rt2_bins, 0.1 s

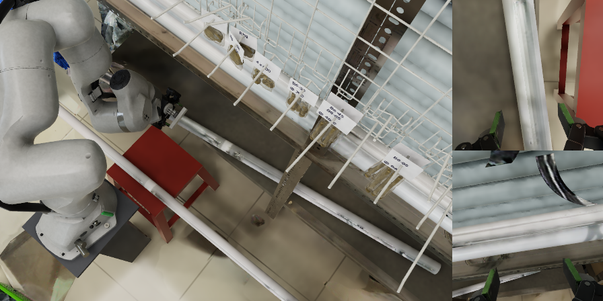R 348 -547 682, 83 0 -55, -1 -100 -2, 88. L 408 439 28, 28 -21 -94, -96 -11 -26, 77. Camera 58 -85 1443, 24 20 -95, 63 -78 0

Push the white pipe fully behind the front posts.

0 128 128 128 128 128 128 0 126 147 127 137 131 131 33
